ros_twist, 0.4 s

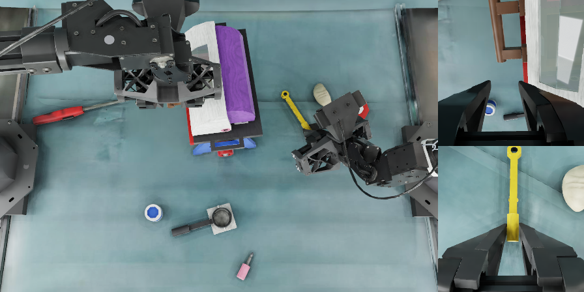R 82 -186 27, 59 35 -73, 51 -86 0, 11. L 81 81 195, 8 5 -100, 6 -100 -5, 28. Camera -155 2 783, 26 0 -97, 1 -100 0

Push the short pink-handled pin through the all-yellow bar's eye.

right_twist: {linear: {x: -0.001, y: 0.002, z: 0.036}, angular: {x: 0.00, y: 0.00, z: 0.00}}
right_gripper: {position: 0.000}
left_twist: {linear: {x: -0.110, y: -0.028, z: 0.021}, angular: {x: -0.05, y: -0.21, z: -0.14}}
left_gripper: {position: 0.030}
